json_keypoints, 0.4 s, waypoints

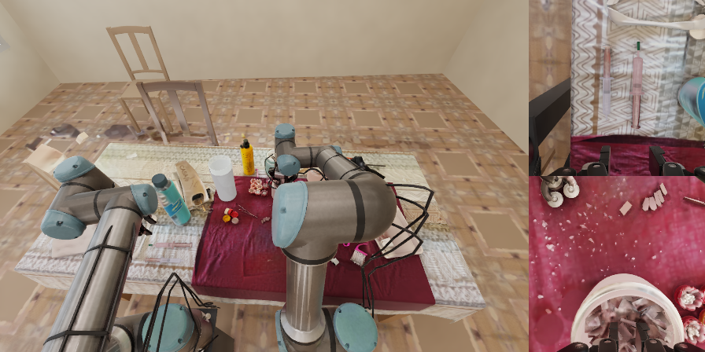R 575 -88 90, -1 0 -100, 27 96 0, 19. L 284 385 231, 0 -21 -98, 100 0 0, 38. Camera -78 -31 929, 64 3 -77, 1 -100 -3
{"right": {"points": [575.9, -87.6, 210.2, 569.8, -106.8, 90.3, 580.2, -69.1, 90.1]}, "left": {"points": [284.4, 410.0, 348.8, 313.5, 384.9, 231.4, 255.3, 384.8, 231.5]}}

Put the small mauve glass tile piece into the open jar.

{"right": {"points": [559.0, -81.9, 247.2, 559.4, -101.9, 127.2, 558.4, -62.8, 127.1]}, "left": {"points": [284.6, 410.0, 348.9, 313.5, 384.9, 231.5, 255.5, 384.9, 231.5]}}
